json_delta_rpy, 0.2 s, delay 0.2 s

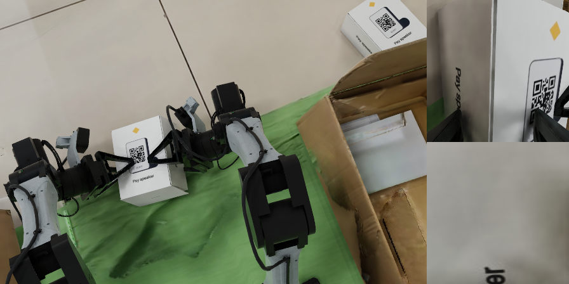R 379 -86 71, 23 89 -40, -15 -37 -92, 75. L 406 -6 69, -3 -89 -45, -9 -45 89, 55. Camera 37 -24 1262, 27 -14 -95, -46 -89 0

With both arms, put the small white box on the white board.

{"right": {"position": {"x": -3.4, "y": -3.0, "z": 29.7}, "rotation": {"roll": 0.0, "pitch": -0.5, "yaw": -0.1}, "grip": 0.35}, "left": {"position": {"x": -3.2, "y": -3.4, "z": 29.9}, "rotation": {"roll": -0.7, "pitch": -0.1, "yaw": -0.5}, "grip": 0.51}}
